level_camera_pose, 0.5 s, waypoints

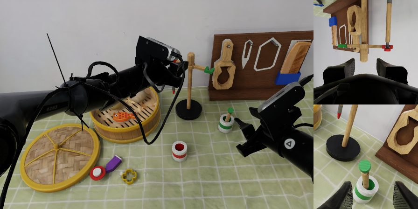R 182 395 348, -30 38 88, 83 -34 43, 36. L 31 326 485, 71 18 68, -69 1 72, 42. Camera 539, -5 70 71, 100 7 0
R545599337470538588583466543036 L508581371571518568431501572042

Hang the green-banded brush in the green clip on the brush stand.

R545612342469536588584467543037
